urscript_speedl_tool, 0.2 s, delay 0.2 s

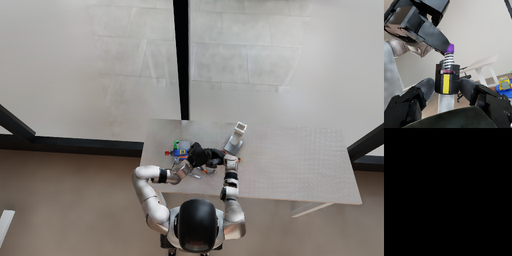R 56 1084 419, -88 -33 -34, -45 37 81, 32, tips -12 62 129, -13 103 126, -47 42 59. L 41 1029 434, -1 75 66, 93 -23 29, 14, tips 5 73 122, 6 94 129, 45 42 56. Camera 1254, 1 88 48, 100 -1 0

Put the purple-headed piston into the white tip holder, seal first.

speedl(in_tool([0.000, 0.000, 0.000, 0.00, 0.00, 0.00]), a=5) # right
rq_move(206) # right
set_thumb([0.000, 0.000, 0.000]) # right
set_index([0.000, 0.000, 0.000]) # right
set_middle([0.000, 0.000, 0.000]) # right
speedl(in_tool([-0.001, -0.002, 0.002, 0.00, 0.00, 0.00]), a=5) # left
rq_move(255) # left
set_thumb([0.000, 0.000, 0.000]) # left
set_index([0.000, 0.000, 0.000]) # left
set_middle([0.000, 0.000, 0.000]) # left
